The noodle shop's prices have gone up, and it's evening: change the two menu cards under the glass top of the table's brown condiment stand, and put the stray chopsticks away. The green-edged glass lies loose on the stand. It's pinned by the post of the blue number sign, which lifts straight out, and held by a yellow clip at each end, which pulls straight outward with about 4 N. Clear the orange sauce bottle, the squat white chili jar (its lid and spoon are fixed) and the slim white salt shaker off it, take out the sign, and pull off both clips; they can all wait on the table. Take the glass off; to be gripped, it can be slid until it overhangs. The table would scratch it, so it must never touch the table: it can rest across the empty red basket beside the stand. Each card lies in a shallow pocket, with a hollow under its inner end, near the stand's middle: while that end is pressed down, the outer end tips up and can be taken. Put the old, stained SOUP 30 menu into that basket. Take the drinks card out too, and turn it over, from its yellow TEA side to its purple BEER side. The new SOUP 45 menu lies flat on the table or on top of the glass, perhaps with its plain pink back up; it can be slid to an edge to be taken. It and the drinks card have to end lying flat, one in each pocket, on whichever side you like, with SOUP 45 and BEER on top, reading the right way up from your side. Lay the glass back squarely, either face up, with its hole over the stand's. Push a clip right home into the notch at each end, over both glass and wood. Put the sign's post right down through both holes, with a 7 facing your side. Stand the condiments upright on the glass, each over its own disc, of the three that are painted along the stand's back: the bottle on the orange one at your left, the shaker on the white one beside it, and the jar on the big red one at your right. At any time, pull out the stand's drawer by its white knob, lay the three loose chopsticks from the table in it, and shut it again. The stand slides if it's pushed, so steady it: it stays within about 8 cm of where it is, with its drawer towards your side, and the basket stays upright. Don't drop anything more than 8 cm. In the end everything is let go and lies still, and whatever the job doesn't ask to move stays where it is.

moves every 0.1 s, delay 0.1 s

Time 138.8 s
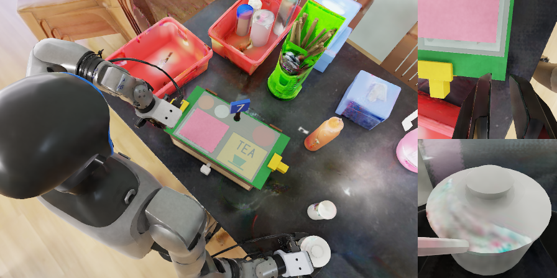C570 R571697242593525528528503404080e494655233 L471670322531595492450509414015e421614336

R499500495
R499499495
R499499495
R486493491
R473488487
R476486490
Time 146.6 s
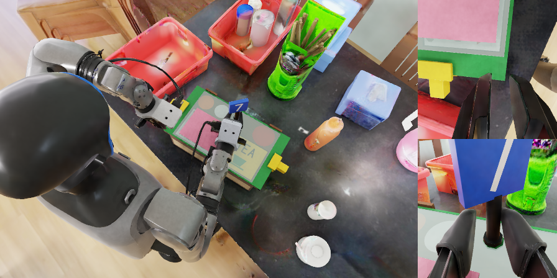C570 R519671334531507595595501469018e491661247 L471670322531595492450509414015e421614336

R499500502500499500487
R499500502500499501487
R499500502500499500487
R499500502
R498500502
R499500502
R499500502
R499500502
R499500502
R499500502
R499500502
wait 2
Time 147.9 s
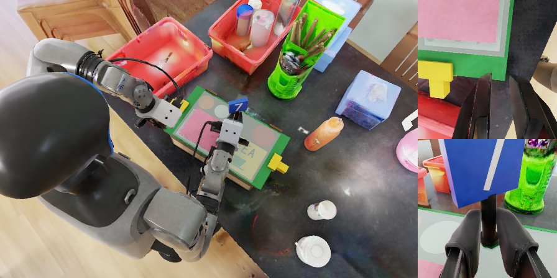C570 R520672334531507595595500469013e491661247 L471670322531595492450509414015e421614336

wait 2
R499487501
R499475501
R503464496501499501490
R507459492501499502490
R518471481497500503490
R526484472494500504490
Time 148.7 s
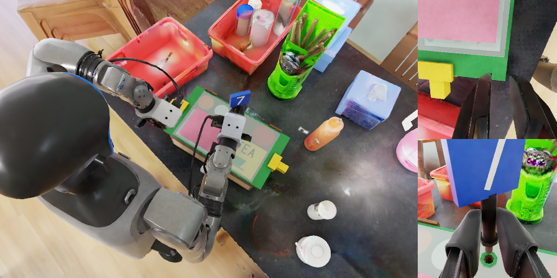C570 R520661333528510596596502472013e494660246 L471670322531595492450509414015e421614336

R530492467493500505490
R522494477496501504490
R522494476494501503490
R524495471491500503490
R529494464489500503490
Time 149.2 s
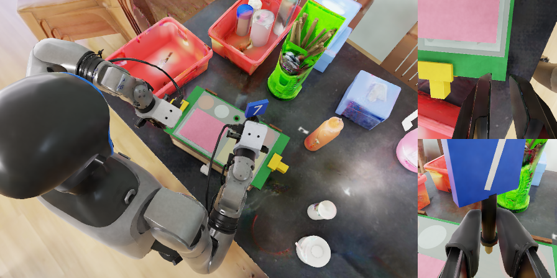C570 R529658322524521595596505474013e499657241 L471670322531595492450509414015e421614336

R521495474493500503490
R520495472491501502490
R522497467488500501490
R523497464486500500490
R522499462483501499490
